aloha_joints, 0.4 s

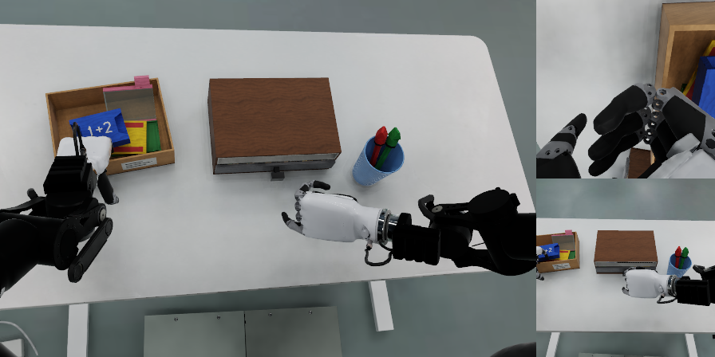R joints 105 -14 -53 97 -135 -21 -24, 379 -26 99, 25 2 -97, -7 100 0, 89, tips -44 100 190, -36 202 197, -49 123 148, -68 130 138, -87 137 128. L joints -81 47 31 -81 54 6 19, 446 331 70, -4 -39 -92, 98 17 -12, 89, tips 34 89 187, 33 208 192, 43 125 148, 65 130 140, 85 134 133. Camera 136 203 911, 34 -17 -92, -4 -99 17
[-1.413, 0.815, 0.541, -1.413, 0.947, 0.101, 0.338, 0.94, 0.034, 0.089, 0.187, 0.033, 0.208, 0.192, 0.043, 0.125, 0.148, 0.065, 0.130, 0.140, 0.085, 0.134, 0.133, 1.835, -0.252, -0.923, 1.688, -2.357, -0.360, -0.414, 0.95, -0.044, 0.100, 0.190, -0.036, 0.202, 0.197, -0.049, 0.123, 0.148, -0.068, 0.130, 0.138, -0.087, 0.137, 0.128]

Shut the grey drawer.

[-1.400, 0.853, 0.559, -1.503, 0.975, 0.153, 0.368, 0.99, 0.034, 0.089, 0.187, 0.033, 0.207, 0.192, 0.043, 0.125, 0.148, 0.065, 0.130, 0.140, 0.085, 0.134, 0.133, 1.835, -0.252, -0.923, 1.688, -2.357, -0.360, -0.414, 1.00, -0.044, 0.100, 0.190, -0.036, 0.202, 0.197, -0.049, 0.123, 0.148, -0.068, 0.130, 0.138, -0.087, 0.137, 0.128]
